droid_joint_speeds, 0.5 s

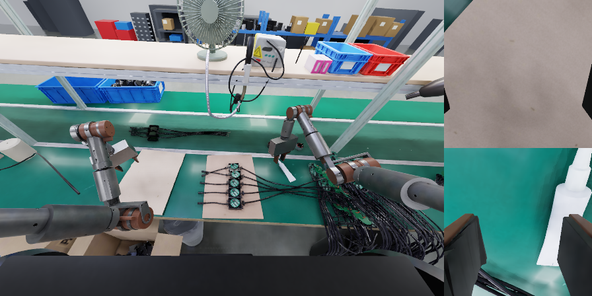R joints -46 71 81 -64 21 118 -10, 653 -354 83, -20 -7 -98, 37 -93 -1, 38. L joints -113 -107 75 -120 23 121 -24, 571 447 125, 26 0 -97, 59 -79 16, 72. Torso joints 547. Base. Head 0 49. Camera 150 0 720, 67 -3 -74, 0 -100 4

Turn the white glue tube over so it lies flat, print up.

[0.02, -0.06, 0.02, 0.19, -0.01, -0.14, -0.13, 0.47, 0.00, 0.00, 0.00, 0.00, 0.00, 0.00, 0.00, 0.00, 0.000, 0.000, 0.000, 0.000, 0.00, 0.00]
